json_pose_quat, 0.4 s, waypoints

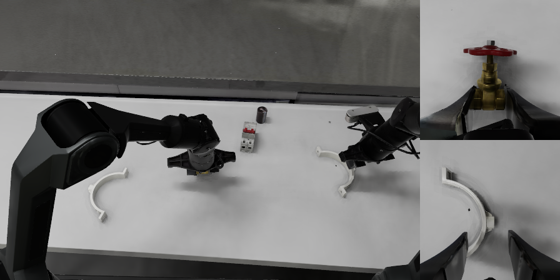R 347 -354 55, 26 7 -96, 29 -96 1, 45. L 330 40 25, 29 4 -95, 13 -99 0, 33. Camera -141 -13 696, 64 4 -76, 5 -100 -1
{"right": {"position": [0.347, -0.354, 0.055], "rotation": [0.014, -0.980, -0.145, -0.135], "gripper": 0.045}, "left": {"position": [0.330, 0.040, 0.025], "rotation": [0.011, -0.987, -0.063, -0.150], "gripper": 0.033}}

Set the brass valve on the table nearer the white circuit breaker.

{"right": {"position": [0.360, -0.350, 0.019], "rotation": [0.017, -0.979, -0.151, -0.134], "gripper": 0.044}, "left": {"position": [0.338, 0.041, 0.022], "rotation": [0.007, -0.982, -0.061, -0.177], "gripper": 0.000}}
